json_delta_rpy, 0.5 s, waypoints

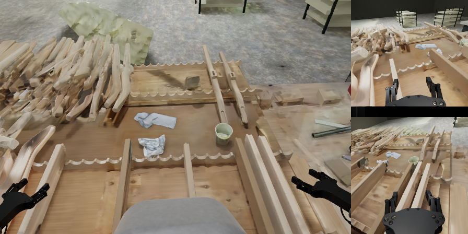R 354 -370 206, 85 42 -31, 40 -91 -13, 67. L 366 412 195, 94 -27 -21, -27 -96 2, 67. Camera -45 20 790, 76 -3 -65, -4 -100 0

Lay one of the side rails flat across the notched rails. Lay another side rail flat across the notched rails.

{"right": {"position": {"x": 93.6, "y": 108.9, "z": -39.3}, "rotation": {"roll": 1.3, "pitch": -0.6, "yaw": 0.8}, "grip": 0.81}, "left": {"position": {"x": 113.8, "y": -82.6, "z": -46.9}, "rotation": {"roll": 5.8, "pitch": -6.6, "yaw": 6.6}, "grip": 0.79}}
